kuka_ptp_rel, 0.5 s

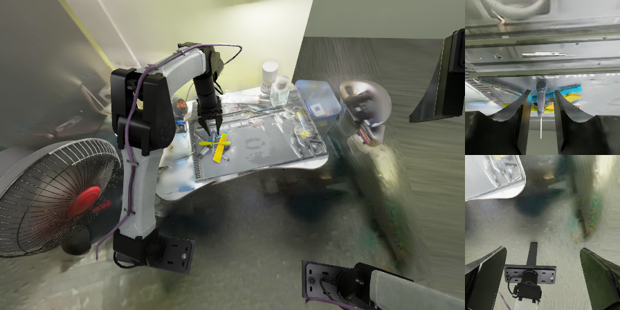R joints -10 85 110 -86 -6 -10, 280 -289 310, 48 1 -88, 3 -100 0, 87. L joints -9 142 120 -78 4 -23, 396 162 19, -17 -3 -98, 25 -97 -1, 26. Camera 54 -2 564, 42 13 -90, 15 -99 -8

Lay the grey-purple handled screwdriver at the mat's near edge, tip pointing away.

L: PTP_REL {A1 -0.14, A2 0.52, A3 0.09, A4 0.45, A5 0.02, A6 -0.14}
L: GRIP(25.4)
